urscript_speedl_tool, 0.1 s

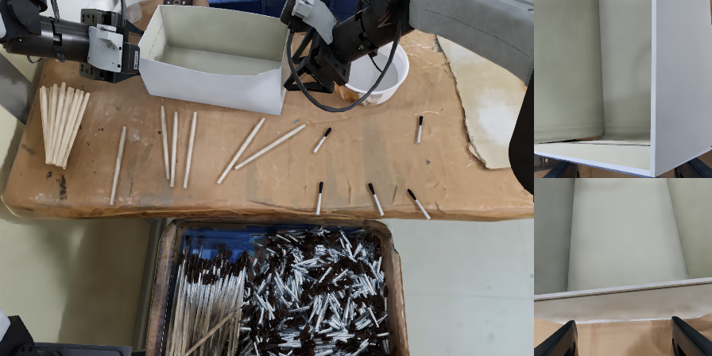R 37 504 406, -71 70 6, 21 13 97, 59. L -225 500 446, 69 63 35, -17 61 -77, 58. Camera 553, -2 92 39, 100 2 0

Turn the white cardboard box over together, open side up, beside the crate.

speedl(in_tool([-0.036, -0.004, 0.009, 0.04, 0.02, -0.02]), a=5) # right
rq_move(101) # right
speedl(in_tool([-0.031, 0.022, 0.013, 0.00, 0.00, 0.00]), a=5) # left
rq_move(103) # left
